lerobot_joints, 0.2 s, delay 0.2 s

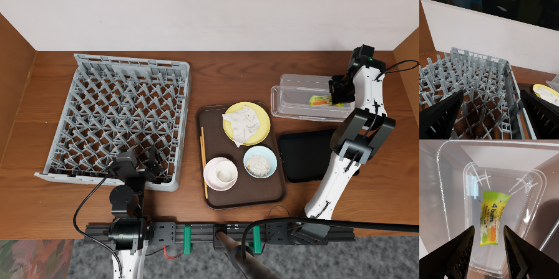R joints -21 144 130 -66 2 67, 494 -449 65, 16 -9 -98, -99 -4 -16, 45. L joints 0 2 2 -9 0 -12, 241 252 180, 99 2 -15, 5 -98 21, 91. Camera 10 45 900, 35 -1 -94, -1 -100 1
{"right_j1.pos": -20.6, "right_j2.pos": 143.6, "right_j3.pos": 130.3, "right_j4.pos": -66.1, "right_j5.pos": 2.1, "right_j6.pos": 66.7, "right_grip.pos": 49, "left_j1.pos": -0.5, "left_j2.pos": 1.6, "left_j3.pos": 1.8, "left_j4.pos": -9.2, "left_j5.pos": 0.1, "left_j6.pos": -11.8, "left_grip.pos": 100}

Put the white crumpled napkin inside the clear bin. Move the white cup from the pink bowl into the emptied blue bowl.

{"right_j1.pos": -19.3, "right_j2.pos": 139.7, "right_j3.pos": 128.6, "right_j4.pos": -65.9, "right_j5.pos": 2.8, "right_j6.pos": 65.8, "right_grip.pos": 50, "left_j1.pos": -0.5, "left_j2.pos": 1.6, "left_j3.pos": 1.8, "left_j4.pos": -9.2, "left_j5.pos": 0.1, "left_j6.pos": -11.8, "left_grip.pos": 100}
